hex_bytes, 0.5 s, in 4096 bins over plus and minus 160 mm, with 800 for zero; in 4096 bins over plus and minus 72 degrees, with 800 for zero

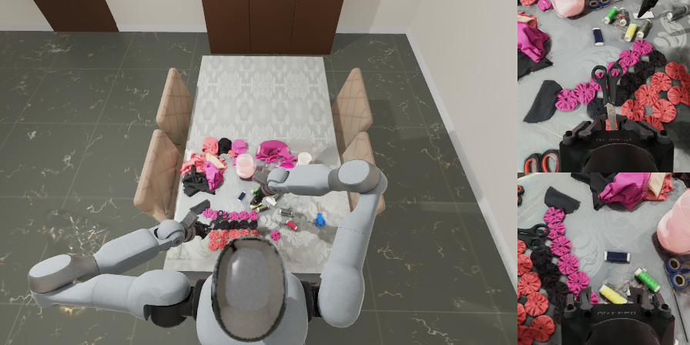R -27 1211 573, -36 92 18, 44 0 90, 60. L -229 1227 432, 33 86 39, 75 1 -66, 17. Camera 1306, 0 86 51, 100 0 0

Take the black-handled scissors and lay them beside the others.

93588A9717D97E58454913DE6EE7D19BD8044F7FFF
